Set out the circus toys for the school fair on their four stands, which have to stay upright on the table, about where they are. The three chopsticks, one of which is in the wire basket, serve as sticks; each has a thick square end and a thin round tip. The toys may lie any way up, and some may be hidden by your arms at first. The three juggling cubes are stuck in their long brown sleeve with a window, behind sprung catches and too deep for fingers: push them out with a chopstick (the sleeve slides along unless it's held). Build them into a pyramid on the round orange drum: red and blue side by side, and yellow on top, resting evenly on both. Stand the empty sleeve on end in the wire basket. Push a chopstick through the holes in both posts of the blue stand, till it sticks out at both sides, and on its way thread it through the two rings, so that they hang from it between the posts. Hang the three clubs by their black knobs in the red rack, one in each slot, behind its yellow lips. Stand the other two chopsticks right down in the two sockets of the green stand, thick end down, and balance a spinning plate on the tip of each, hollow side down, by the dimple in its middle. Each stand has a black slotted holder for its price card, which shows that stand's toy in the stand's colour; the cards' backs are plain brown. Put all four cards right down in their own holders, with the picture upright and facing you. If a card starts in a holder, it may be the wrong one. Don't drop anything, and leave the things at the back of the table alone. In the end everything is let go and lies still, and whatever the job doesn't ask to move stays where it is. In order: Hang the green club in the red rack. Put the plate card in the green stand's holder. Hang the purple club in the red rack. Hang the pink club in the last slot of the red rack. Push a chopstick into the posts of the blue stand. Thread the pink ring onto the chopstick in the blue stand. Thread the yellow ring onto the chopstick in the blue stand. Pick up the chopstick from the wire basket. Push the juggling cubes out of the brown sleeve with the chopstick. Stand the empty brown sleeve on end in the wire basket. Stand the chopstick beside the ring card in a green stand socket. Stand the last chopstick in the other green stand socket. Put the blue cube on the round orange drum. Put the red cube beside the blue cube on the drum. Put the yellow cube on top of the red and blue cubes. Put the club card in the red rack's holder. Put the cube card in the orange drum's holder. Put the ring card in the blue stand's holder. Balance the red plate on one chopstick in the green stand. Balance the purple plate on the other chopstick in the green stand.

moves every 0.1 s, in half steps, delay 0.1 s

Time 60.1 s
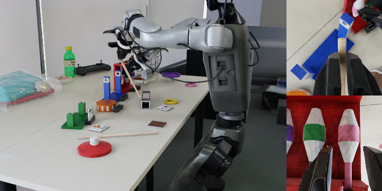C517 R476583610436566539448500415031e545533605 L473560578474570566592497540007e503531509

R504492493 L471418518523488504494
R502492492 L470420512523486504494
R504490493 L464414509528484504494
R506488494 L457400510529480505494
R507488492 L454400503530478504494
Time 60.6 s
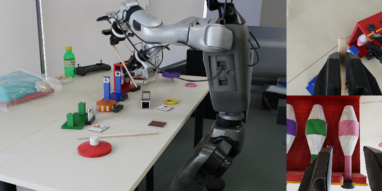C517 R477581609436566539448500415031e547531606 L465546580464559572586491550007e504526511

R508488491498502503500 L451404497531476502494
R506488490 L456416495529478503494
R505488491492506507500 L453418489530476501494
R504490493488510509500 L450418482531474502494
R503494495488510509500 L459430483527480502494
